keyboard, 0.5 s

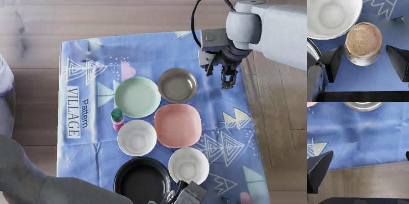R 191 907 533, -3 98 20, -5 -20 98, 98. L 103 985 183, 30 86 42, 81 0 -58, 64. Camera 1035, 0 90 43, 100 0 0

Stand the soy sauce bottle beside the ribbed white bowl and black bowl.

L> r41
